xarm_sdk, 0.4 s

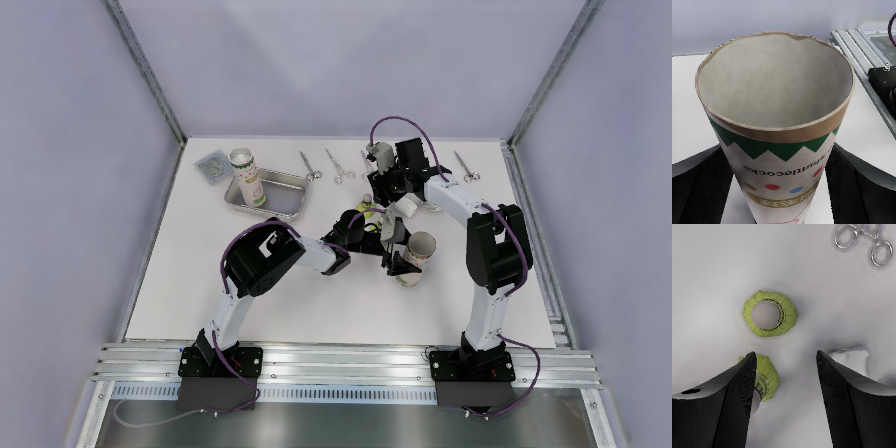R 453 -101 103, 49 48 -73, 70 -71 0, 48. L 239 -180 131, -15 -99 1, -99 15 -1, 64. Camera -171 16 963, 52 1 -86, 1 -100 -1
right.set_servo_cartesian([453.2, -100.9, 102.8, 179.7, -43.5, 44.7])
right.set_gripper_position(485)
left.set_servo_cartesian([239.2, -179.8, 130.5, -41.0, -89.3, 122.3])
left.set_gripper_position(653)

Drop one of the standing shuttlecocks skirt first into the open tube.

right.set_servo_cartesian([447.9, -81.1, 99.9, 180.7, -43.4, 48.1])
right.set_gripper_position(473)
left.set_servo_cartesian([240.1, -178.3, 127.8, 115.3, -88.9, -33.8])
left.set_gripper_position(511)
